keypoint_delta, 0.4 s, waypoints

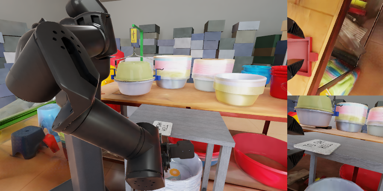R 58 334 555, 13 18 98, 14 97 -19, 28. L -431 284 1197, -2 94 34, -99 1 -10, 41. Camera 360, 0 28 96, 100 0 0

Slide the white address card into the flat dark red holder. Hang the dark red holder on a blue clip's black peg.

R491528493526477492517470505 L480506511494507467502509470
